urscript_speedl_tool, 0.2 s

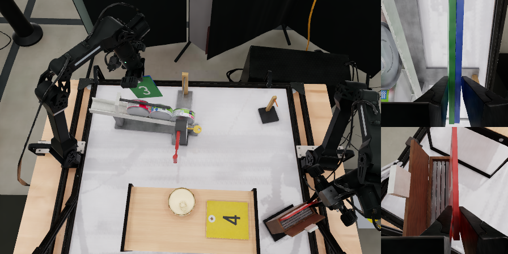R 378 856 125, -49 83 -26, -46 1 89, 5. L -167 860 572, 22 97 -5, 10 3 99, 10. Camera 1066, 1 92 40, 100 -1 0

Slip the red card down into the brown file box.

speedl(in_tool([-0.030, 0.001, 0.047, 0.00, 0.00, 0.00]), a=5) # right
rq_move(255) # right
speedl(in_tool([-0.045, -0.029, 0.026, 0.03, 0.00, 0.06]), a=5) # left
rq_move(255) # left
